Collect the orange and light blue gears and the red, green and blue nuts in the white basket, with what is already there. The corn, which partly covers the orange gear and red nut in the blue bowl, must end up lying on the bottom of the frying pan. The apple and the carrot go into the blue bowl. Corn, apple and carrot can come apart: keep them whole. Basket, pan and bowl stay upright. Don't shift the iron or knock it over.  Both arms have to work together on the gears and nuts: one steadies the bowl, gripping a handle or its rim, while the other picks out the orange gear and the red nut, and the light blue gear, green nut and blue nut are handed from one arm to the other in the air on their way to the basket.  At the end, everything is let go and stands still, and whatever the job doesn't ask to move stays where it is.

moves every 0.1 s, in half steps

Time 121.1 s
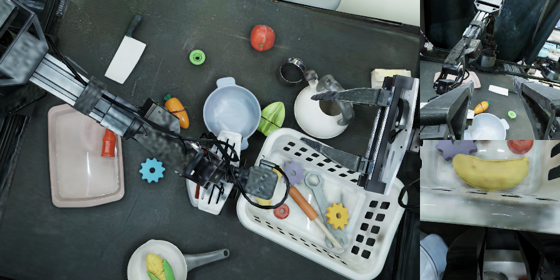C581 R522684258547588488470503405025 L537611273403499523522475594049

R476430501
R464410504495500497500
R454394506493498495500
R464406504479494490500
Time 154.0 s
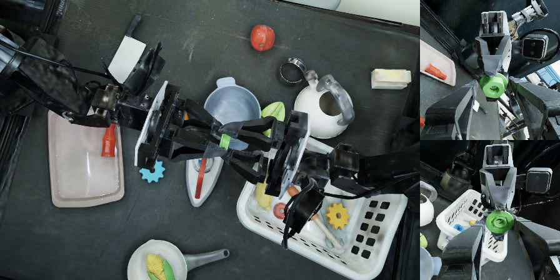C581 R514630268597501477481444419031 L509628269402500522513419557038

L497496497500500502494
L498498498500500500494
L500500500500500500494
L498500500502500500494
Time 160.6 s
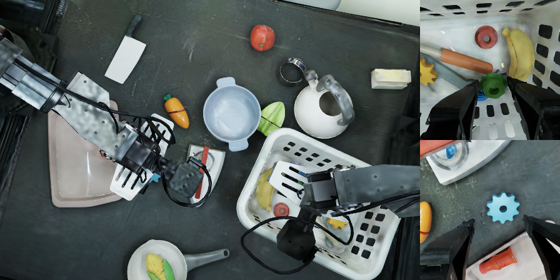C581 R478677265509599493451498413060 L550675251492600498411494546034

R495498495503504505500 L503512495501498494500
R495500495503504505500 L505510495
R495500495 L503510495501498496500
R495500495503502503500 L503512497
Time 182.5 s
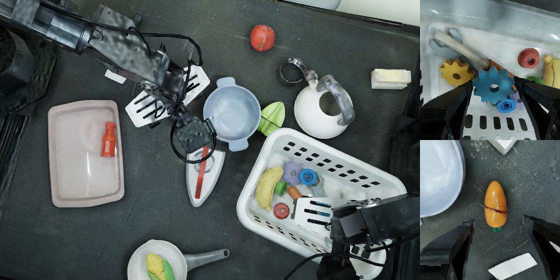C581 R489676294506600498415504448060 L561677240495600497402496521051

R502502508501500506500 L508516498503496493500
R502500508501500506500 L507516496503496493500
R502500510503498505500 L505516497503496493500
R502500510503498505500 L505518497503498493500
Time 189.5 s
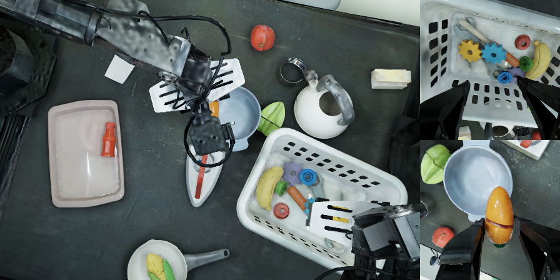C581 R507661295521598501405520475033 L564656239501600500402501519059

R505500497 L489490498
R503502497 L489492498
R503500495 L490492500
R503500495 L492492500
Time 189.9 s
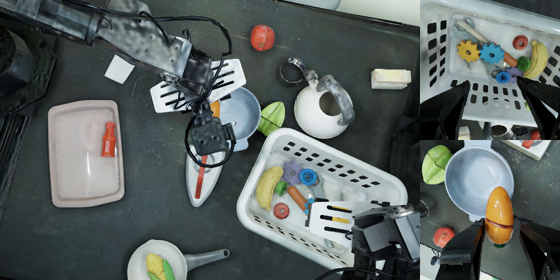C581 R508661295521598502405521475033 L563655239500600499402500519059

L496496501
hold
hold
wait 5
R515512501501508496500
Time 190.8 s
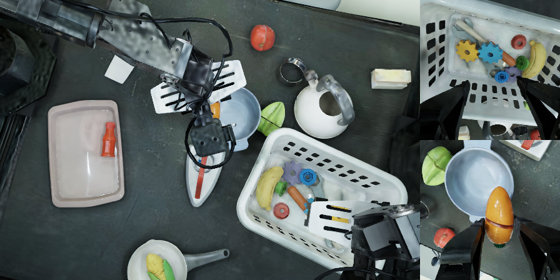C581 R508661295521598502405521476033 L562654239500600499402500519059

R549538497507524484500
R575558496508536474500
R569554497509534475500
R535534500505518487500
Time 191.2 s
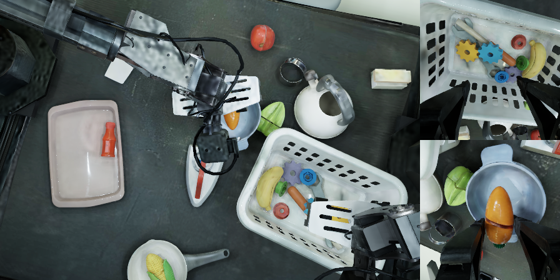C581 R520668293534594501406534496033 L562654239500600499402500519059

R509518504501504496500
R499510506
R495508507
R493508508
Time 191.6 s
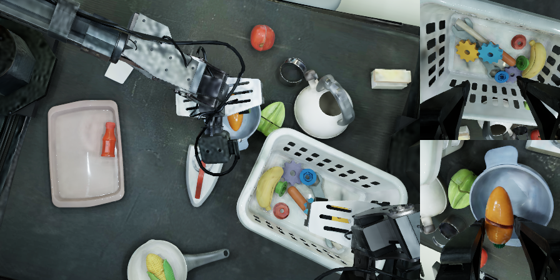C581 R521669293535594500406535497033 L562654239500600499402500519059

R493508508
R495504507
R499500504
R501498504
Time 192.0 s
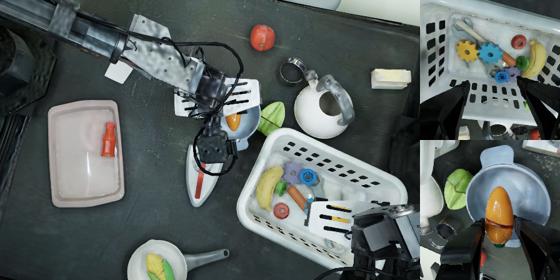C581 R520670293535594500406535498033 L562654239500600499402500519059

R501498504
R501500504
R501498504
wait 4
R502510498
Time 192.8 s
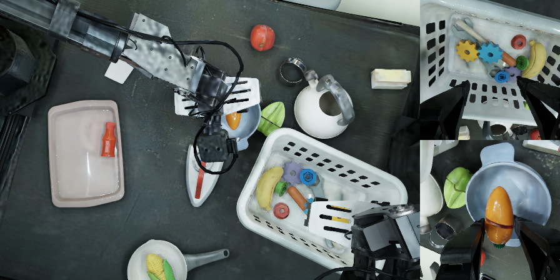C581 R520670293535594500406535497033 L562654239500600499402500519059

R504520499
R503532497
R503534497
R502532498
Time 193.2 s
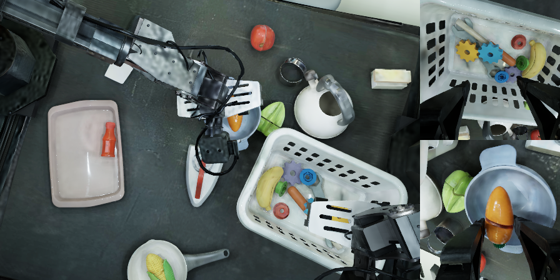C581 R521674293535594500407535498033 L562654239500600499402500519059

R502530500
R504526499
R504524499
R504524501
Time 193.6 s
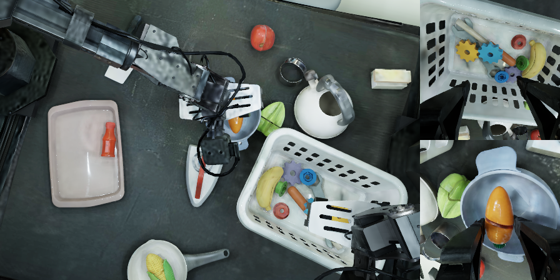C581 R522677293535594500406535498033 L562654239500600499402500519059

R504520501
R504518501
R504518501
R506516501
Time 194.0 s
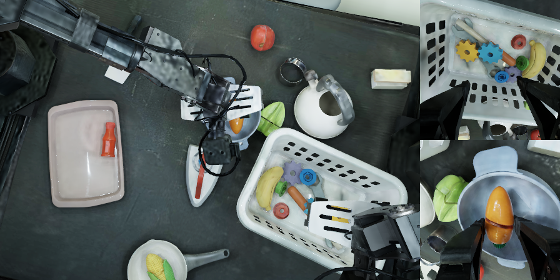C581 R522680293535594500406535498033 L562654239500600499402500519059

R506514501
R506512499
R508512500
R508512500
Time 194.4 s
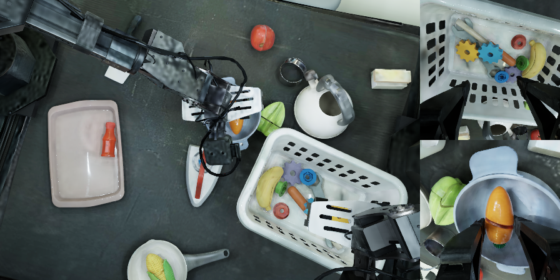C581 R523682293534594501406534498033 L562654239500600499402500519059

R508512500
R510508498
R510508498
R512508497
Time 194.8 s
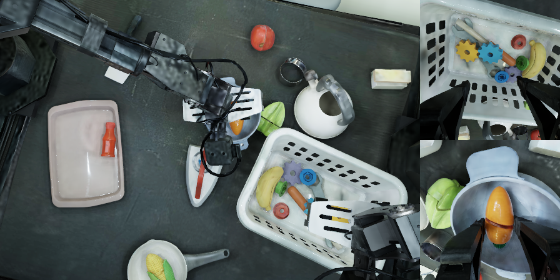C581 R523684293534594501406534498033 L562654239500600499402500519059

R512506497
R508502498
R507502496
R506500499
R506500499
R506500499
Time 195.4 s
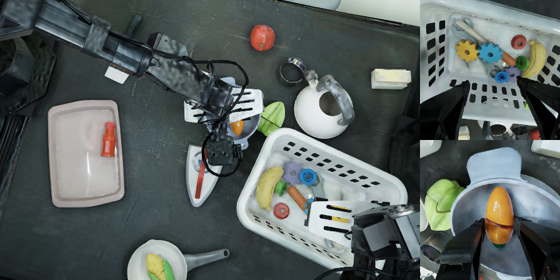C581 R523685293534594501406534498033 L562654239500600499402500519059

R506498499
R504498499
hold
hold
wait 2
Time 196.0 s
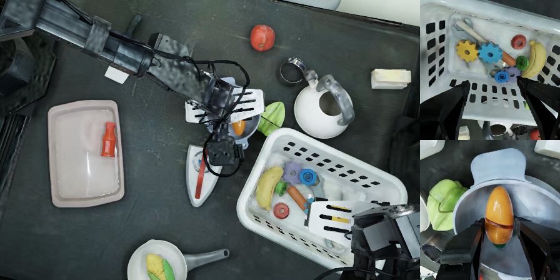C581 R524684293535594500406535497033 L562654239500600499402500519059

R502500500500502500514
R500500500500502502511
R500500500502502500506
hold
